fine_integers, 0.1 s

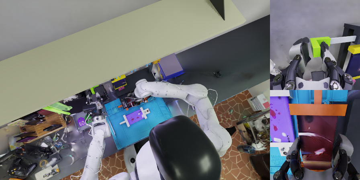R 414 5 64, 1 32 -95, 100 1 1, 81. L 517 215 325, 94 -20 26, -20 -98 -1, 22. Camera 190 89 1228, 24 -11 -96, -41 -91 0
41438,515,6426,-20393,-20527,-3466,8105,51691,21474,32463,18082,-1916,23655,2187

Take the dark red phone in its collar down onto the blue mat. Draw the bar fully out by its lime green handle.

41312,343,4291,-20449,-20638,-3221,6062,51697,21466,32442,18078,-1925,23649,2100
